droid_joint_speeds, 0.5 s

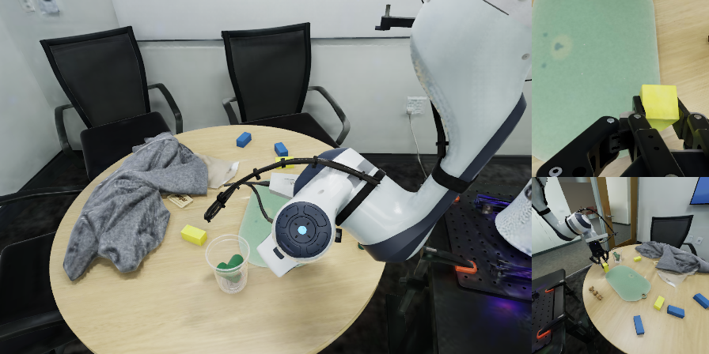R joints 51 35 -24 -127 -35 136 -38, 460 96 95, 5 -66 -75, -100 -9 0, 29. Camera 405 574 651, 23 -73 -64, -96 -27 -3

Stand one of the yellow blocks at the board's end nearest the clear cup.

[-0.02, 0.12, 0.01, 0.05, 0.03, 0.07, 0.02, 1.00]
